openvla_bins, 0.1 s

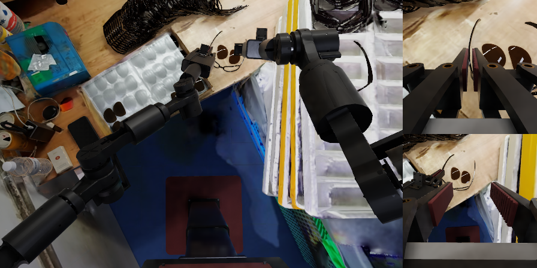R 155 -253 890, 1 -27 96, 100 5 0, 56. L 30 -326 1138, 23 -52 82, 95 29 -8, 5. Camera 1141, 1 -11 -99

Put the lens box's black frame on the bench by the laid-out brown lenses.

128 128 128 128 128 128 165 129 128 129 129 127 129 0
